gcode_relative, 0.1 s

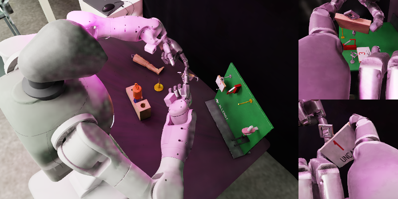R 514 -126 275, 50 78 38, -21 -31 93, 62, tips -56 -61 201, -54 -138 201, -26 -78 97, -6 -81 91, 13 -87 80. L 530 -76 264, -56 -81 -18, 63 -27 -73, 83, tips -61 52 195, -64 151 194, -28 80 95, -8 83 91, 11 89 81. Camera -20 -527 1156, 33 39 -86, 77 -64 0

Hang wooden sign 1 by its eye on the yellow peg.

T1 G91 G1 X5.7 Y-11.3 Z5.5 A6.4 B3.0 C-1.6 S19.8
T2 G91 G1 X0.0 Y0.0 Z0.0 A0.0 B0.0 C0.0 S85.8
